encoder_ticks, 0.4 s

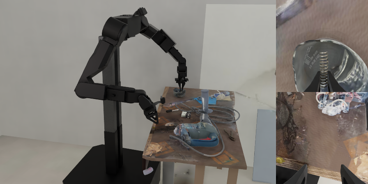R joints 23 19 -1 -110 -17 14 56, 372 -248 105, 47 17 -87, 34 -94 0, 45. L joints 31 -63 -71 71 17 -44 -16, 405 448 55, 4 -11 -99, -98 -22 -1, 9. Torso joints 16. Base. Camera 698 -1629 792, -28 90 -34, 95 30 0
2307,2269,2034,802,1852,2212,2684,45,2402,1336,1235,2855,2240,1549,1861,9,16,0,0,2048

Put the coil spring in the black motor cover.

2307,2269,2034,802,1852,2212,2684,45,2402,1344,1232,2843,2228,1553,1873,21,16,0,0,2048
